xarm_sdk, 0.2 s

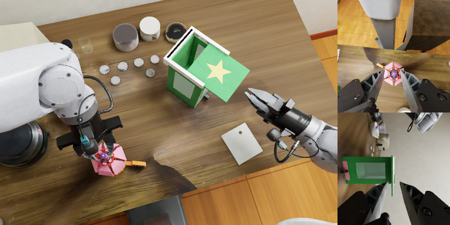R 315 -333 211, 80 60 1, -1 0 100, 25. L 265 73 205, -47 -5 -88, -11 99 0, 35. Camera 142 -34 870, 26 -11 -96, -27 -96 4
right.set_servo_cartesian([314.7, -333.3, 210.7, 89.6, 0.2, 126.8])
right.set_gripper_position(258)
left.set_servo_cartesian([265.1, 72.6, 205.1, 179.8, -28.0, -173.8])
left.set_gripper_position(358)

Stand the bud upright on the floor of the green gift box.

right.set_servo_cartesian([323.7, -325.4, 208.1, 90.0, 0.0, 126.3])
right.set_gripper_position(185)
left.set_servo_cartesian([265.8, 74.7, 190.3, 179.8, -28.0, -172.9])
left.set_gripper_position(297)
